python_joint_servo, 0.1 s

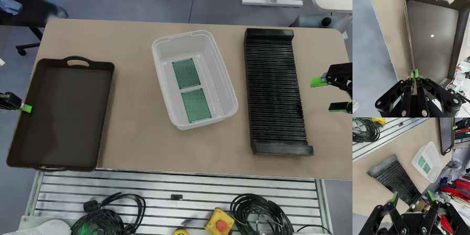R joints 53 -61 -46 -150 -20 126 -125, 403 -326 259, 26 49 -83, 40 73 55, 83. L joints 3 2 26 -136 -33 116 52, 413 521 34, 0 -54 -84, 0 -84 54, 7. Camera 154 4 741, 34 1 -94, 6 -100 0
right.servo_j([0.921, -1.059, -0.802, -2.624, -0.341, 2.198, -2.178])
right.gripper.move(0.083)
left.servo_j([0.057, 0.028, 0.460, -2.377, -0.572, 2.026, 0.912])
left.gripper.move(0.007)

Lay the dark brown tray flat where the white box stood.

left.servo_j([0.056, 0.034, 0.459, -2.383, -0.577, 2.032, 0.925])
left.gripper.move(0.000)
